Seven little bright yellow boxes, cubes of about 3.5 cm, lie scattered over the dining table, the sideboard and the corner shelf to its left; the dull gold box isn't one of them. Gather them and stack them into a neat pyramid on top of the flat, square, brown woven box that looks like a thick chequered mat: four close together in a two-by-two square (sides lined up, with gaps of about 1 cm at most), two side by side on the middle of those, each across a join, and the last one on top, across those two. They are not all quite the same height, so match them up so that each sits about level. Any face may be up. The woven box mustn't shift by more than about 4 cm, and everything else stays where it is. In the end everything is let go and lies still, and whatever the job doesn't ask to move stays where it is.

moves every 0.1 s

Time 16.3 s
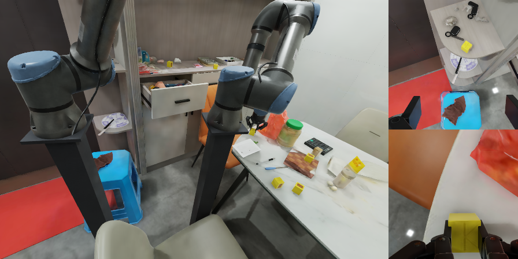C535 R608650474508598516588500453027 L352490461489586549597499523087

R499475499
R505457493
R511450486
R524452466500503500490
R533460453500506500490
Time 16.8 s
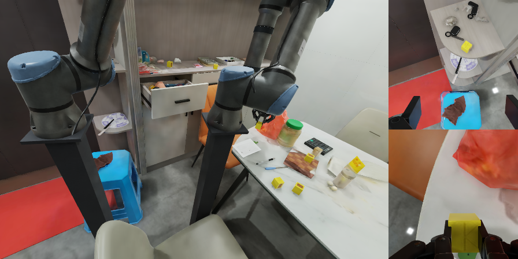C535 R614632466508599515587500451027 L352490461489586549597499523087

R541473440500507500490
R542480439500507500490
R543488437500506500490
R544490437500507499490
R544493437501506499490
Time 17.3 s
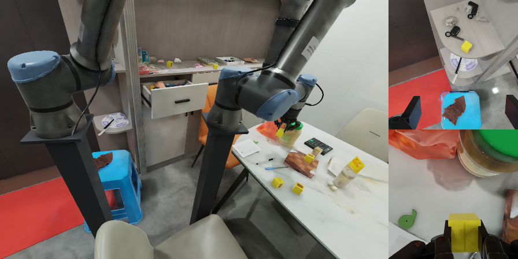C535 R633624437510599514582500442027 L352490461489586549597499523087

R544494436501507500490
R544497437501506500490
R545499436500507500490
R540504443500505500490
R535509448500504500490
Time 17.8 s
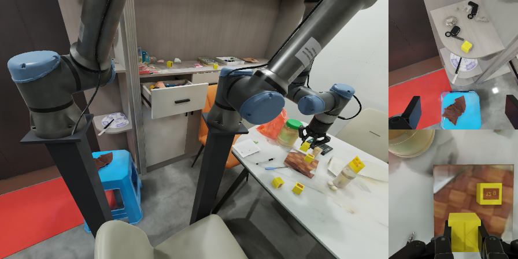C535 R652624409512598513575500434027 L352490461489586549597499523087

R523516466
R515521477
R505516492
R502507496
hold
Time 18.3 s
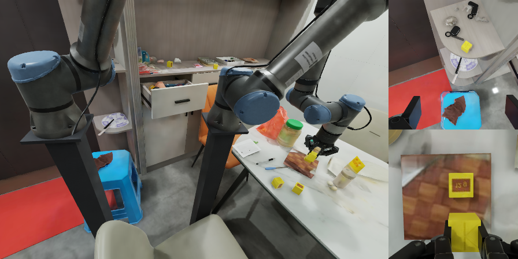C535 R657630401512598513575500434027 L352490461489586549597499523087

hold
R502508504
R504515506
R506523508
R506524507
R504521505
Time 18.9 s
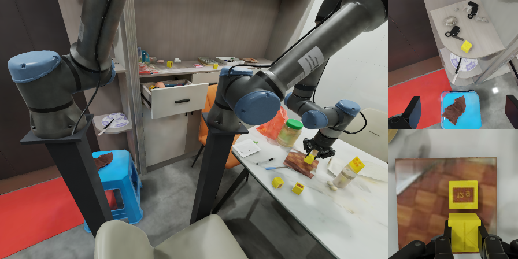C535 R659637404512598513575500434027 L352490461489586549597499523087

R502517503
R501510501
R501507501
R501503500500500501515
R500503500500500501515
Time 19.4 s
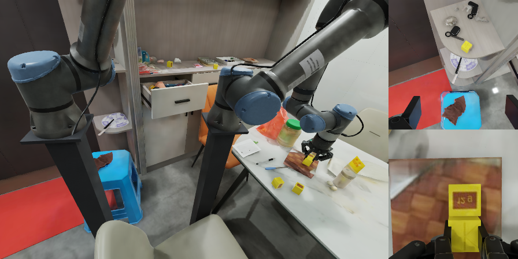C535 R659641404512598513575500434031 L352490461489586549597499523087

R500502500500500500515
R499501500500500500508
hold
hold
hold
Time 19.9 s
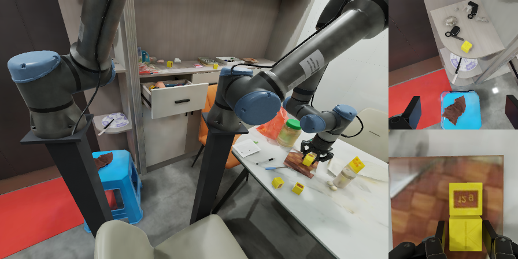C535 R659641404511599513575501434042 L352490461489586549597499523087

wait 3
R500487500
R500475499
R497456502
R495448506
R487442523500497500500
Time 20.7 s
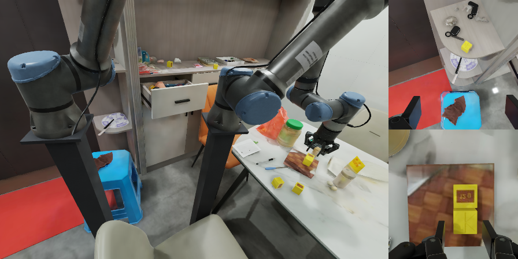C535 R658626406511598513575500434042 L352490461489586549597499523087

R481445536500495500500
R473454552500494500507
R471462557500495500507
R469472563499495500509
R469476564499495500500
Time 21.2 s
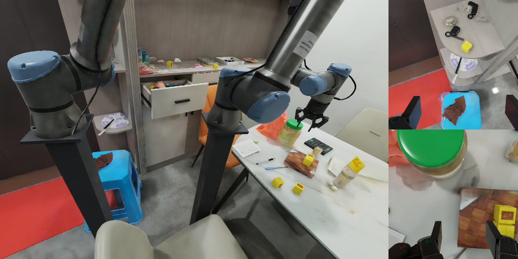C535 R647607430510598514580500440050 L352490461489586549597499523087

R468482566500494500505
R468483566500494500500
R468485567500494500506
R468485567500495500500
R468485567500495500506
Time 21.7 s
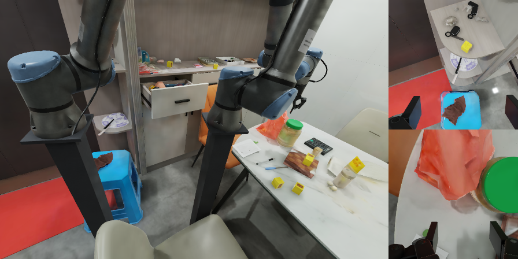C535 R634600458509598515585500447057 L352490461489586549597499523087

R468485567500495500500
R468484567500494500500
R468485566500494500500
R468484567500494500500
R468485567500495500500
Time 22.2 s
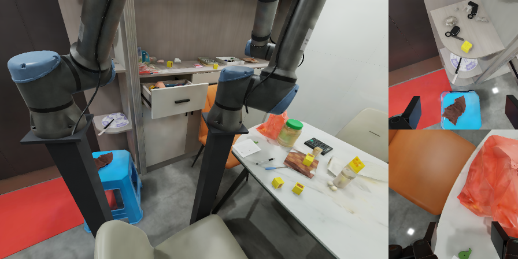C535 R618592492508598516590500456060 L352490461489586549597499523087

R468485567500495500500
R469486566499495500500
R469486566499494500500
R469486566499494500500
R468487566500494500500
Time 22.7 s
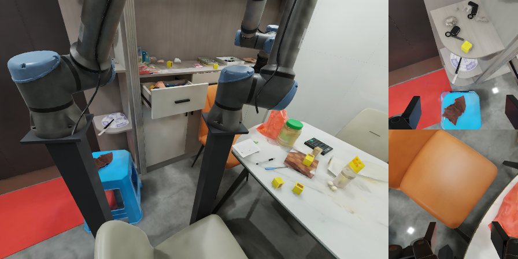C535 R604585522506598516593500464060 L352490461489586549597499523087

R468486567500495500500
R468487567499495500500
R468486567499495500500
R468487566499494500500
R468487566500494500500
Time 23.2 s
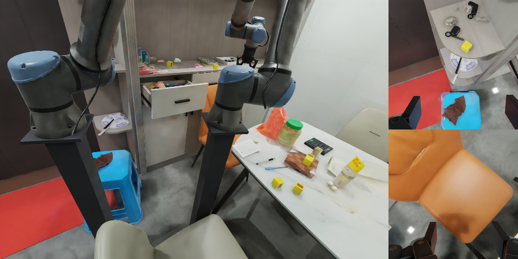C535 R590578553505598517596500472060 L352490461489586549597499523087

R469487566500494500500
R469487566500495500500
R469487566499495500500
R468487567499494500500
R468487567499494500500
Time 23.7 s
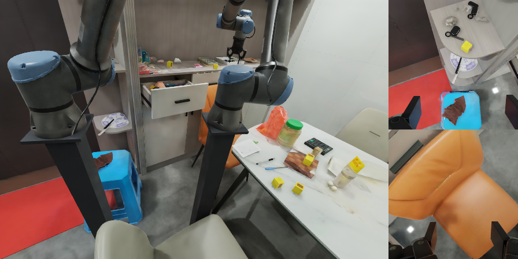C535 R576571584504598517598500481060 L352490461489586549597499523087

R468488567500494500500
R468488566500495500500
R468489566499494500500
R468491567499494500500
R468493568499494500500
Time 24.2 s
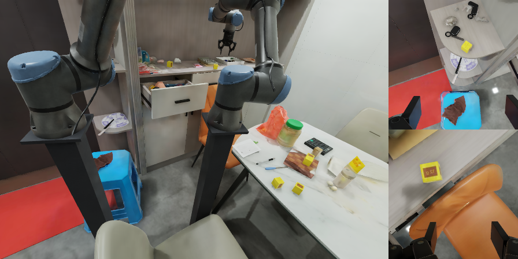C535 R562564615502598517599500490060 L352490461489586549597499523087

R471499561500496500500
R473503555499497500500
R482514537
R488520524
R496519508
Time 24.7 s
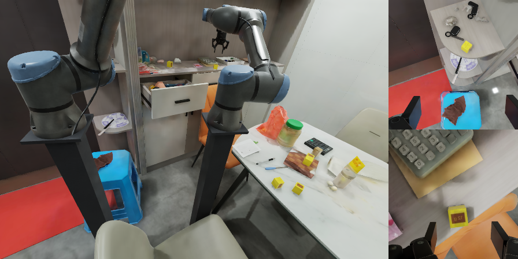C535 R553567634502599517600500493060 L352490461489586549597499523087

R498510503
R500504500
R500504499
hold
R500503499
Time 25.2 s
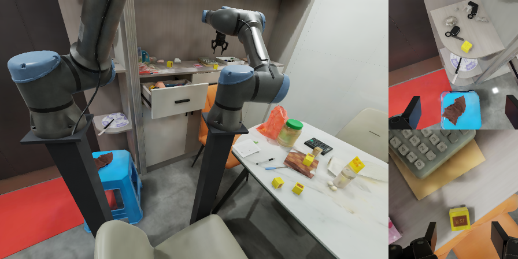C535 R553569634502599517600500493060 L352490461489586549597499523087

hold
hold
R500502500
R500502500
hold
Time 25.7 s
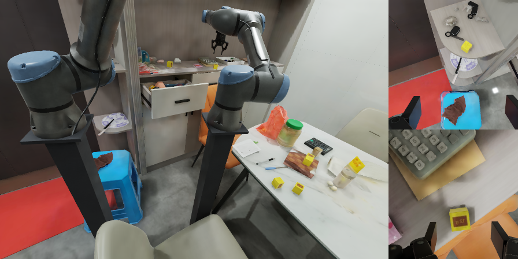C535 R553569635502599517600500493060 L352490461489586549597499523087

hold
hold
R500508498501498500500
R500517496500496500500
R499528494500493500500
R500530494501493500500
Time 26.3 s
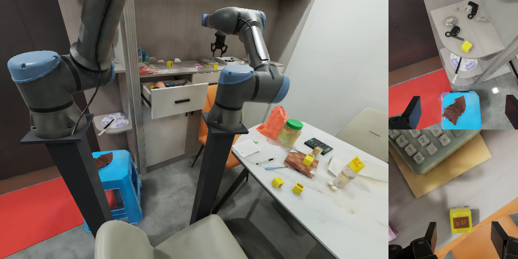C535 R552576633501599517600500499060 L352490461489586549597499523087

R500537494501492500500
R500535496501493500500
R500529499500495500500
R501529499
R501518500500500500487
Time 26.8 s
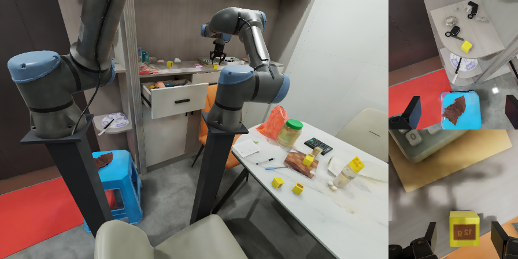C535 R552591632499599517600500506060 L352490461489586549597499523087

R501512500500500500487
R500506500500500500460
R500502500500500500460
R500501500500500500460
R500500500500500500471
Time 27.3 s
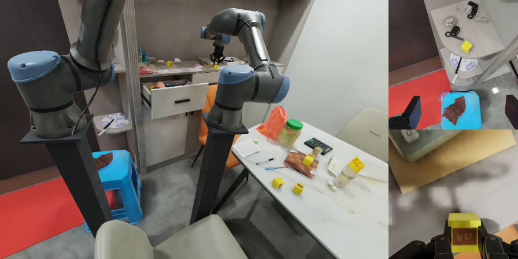C535 R552593632499599517600500506027 L352490461489586549597499523087

R501500500500500500473
R500500500500500500473
R500488500500500500473
R500475500
R504457492500501500490
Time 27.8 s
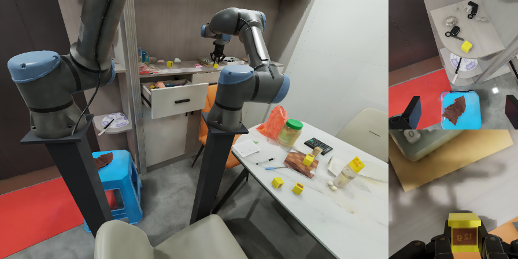C535 R552589631499599516600500506027 L352490461489586549597499523087

R507446484501503500490
R517451462501510500490
R524460447501517500490
R531474434500521500490
R531480433500521500490
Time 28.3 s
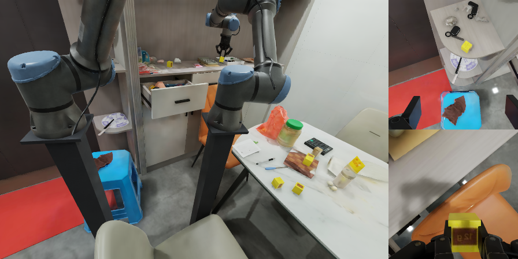C535 R561572611503599516599500485027 L352490461489586549597499523087

R532489430500521500490
R531492430501521500490
R531495430501521500490
R531496431501521500490
R532496430501522500490
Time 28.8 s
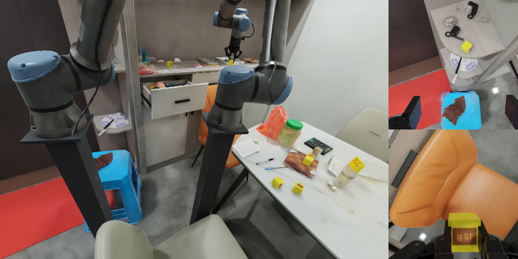C535 R575570579508599515589500454027 L352490461489586549597499523087

R532497430501522499490
R532497430500521499490
R531497430500521500490
R531497430500521500490
R531497430501521500490
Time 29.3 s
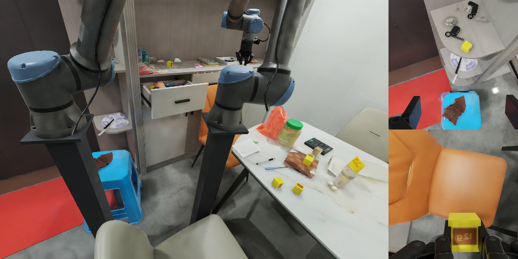C535 R588570547512599511568500427027 L352490461489586549597499523087

R532497430501521499490
R532497430501521500490
R532499430500521500490
R532500430500521500490
R532504430500521499490
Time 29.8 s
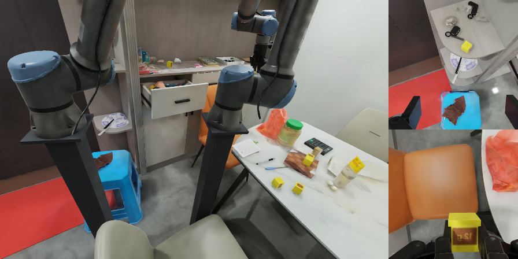C535 R602570514515599506541499409027 L352490461489586549597499523087

R532506431501521499490
R533511433501521500490
R534514433501521500490
R535519434500521500490
R534521435500521500490
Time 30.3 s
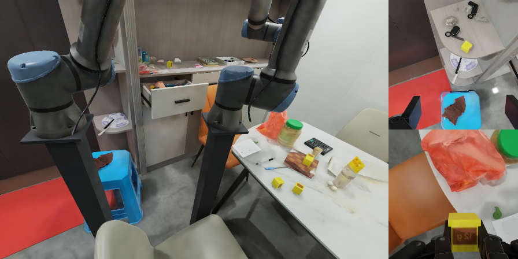C535 R615576487517599502512500401027 L352490461489586549597499523087

R535526437500522500490
R535529439500522500490
R535534441500521499490
R535536442500521499490
R535540443500521500490
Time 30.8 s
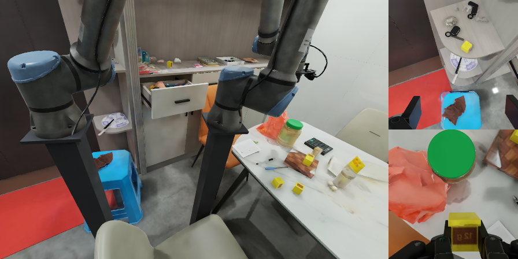C535 R632591456517598496475500403027 L352490461489586549597499523087

R535541444500521500490
R534543446500521500490
R533543446500521500490
R533545447500521500490
R533545448500521500490
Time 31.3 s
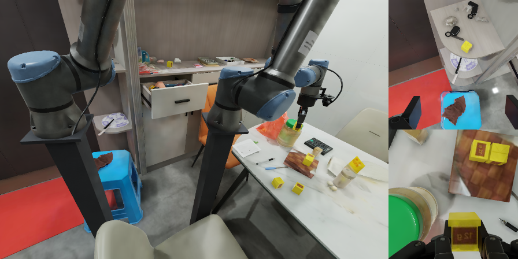C535 R647611432514599491445500417027 L352490461489586549597499523087

R529545455500517500490
R526542461500513500490
R516536475500506500490
R510531485
R504518495
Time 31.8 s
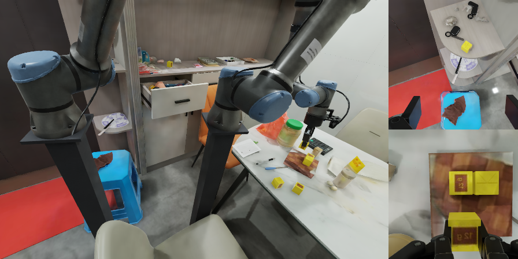C535 R656628418512599489433500425027 L352490461489586549597499523087

R502508498
hold
hold
R503507498
R506515496
R508523495
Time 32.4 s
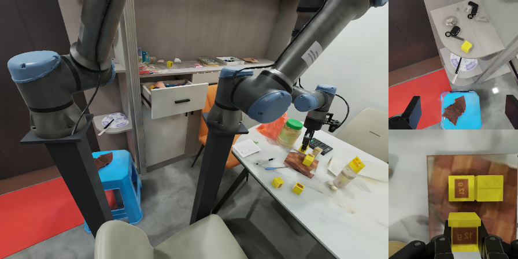C535 R657633417512599489433500425027 L352490461489586549597499523087

R507524495
R505521496
R503517497
R501510499
R500506500
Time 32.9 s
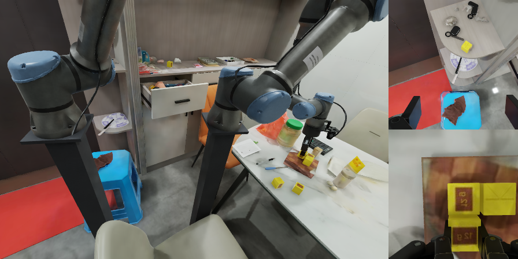C535 R659641416512599489433500425027 L352490461489586549597499523087

R500502500500500499515
R500502500499500499515
R500501500499500499515
R500501500500500500508
R500500500
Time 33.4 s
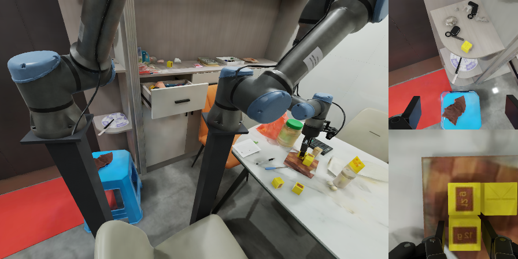C535 R658641416513598488433500425042 L352490461489586549597499523087

hold
hold
hold
R500488501
R499475501
R493462489
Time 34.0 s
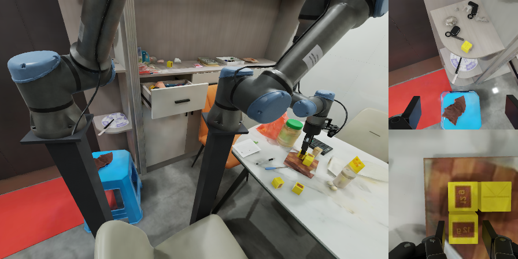C535 R658636416513598488433500425042 L352490461489586549597499523087

R487459477
R478465456502500503518
R473472446504501505518
R469483435506501506518
R468488435506501505505
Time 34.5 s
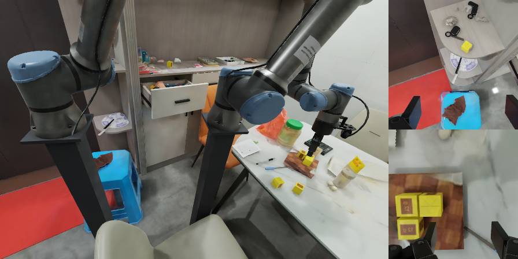C535 R647623394507599493433500426060 L352490461489586549597499523087

R468494434506501506500
R468496434505501506500
R472503441504501505500
R475508447503500503500
R483517466
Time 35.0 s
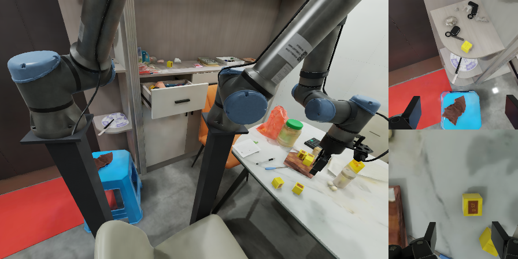C535 R634624368500600500432500427061 L352490461489586549597499523087

R490522478
R496516493
R498507497
hold
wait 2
R498510502
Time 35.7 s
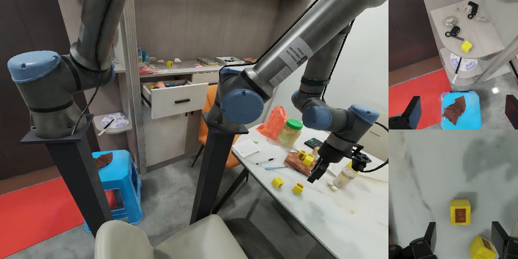C535 R632629364500600500432500427061 L352490461489586549597499523087

R495521505
R493537506
R493544506
R496542504
R498535502
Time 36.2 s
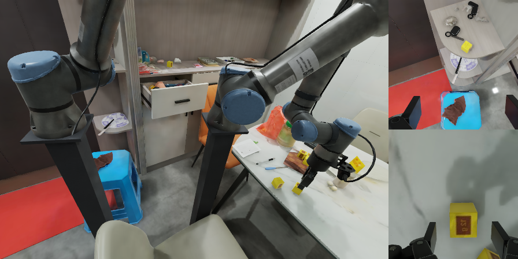C535 R630645366500600500432500427061 L352490461489586549597499523087

R500523500500499500486
R499516500500499500486
R500507500500499500460
R500504500500500500460
R500501500500500500460
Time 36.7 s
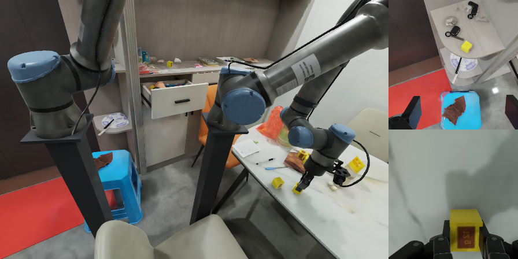C535 R630650366500600500433500426027 L352490461489586549597499523087

R499501500500500500471
R499501500500500500476
R499501500500500500476
R499500500500500500476
hold
R499489500
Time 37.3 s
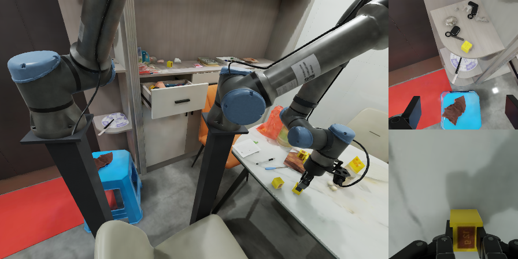C535 R630650366500600500433500426024 L352490461489586549597499523087

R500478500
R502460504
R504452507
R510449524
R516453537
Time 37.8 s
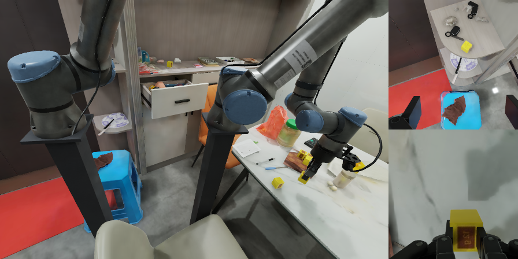C535 R632632371500600500433500426023 L352490461489586549597499523087

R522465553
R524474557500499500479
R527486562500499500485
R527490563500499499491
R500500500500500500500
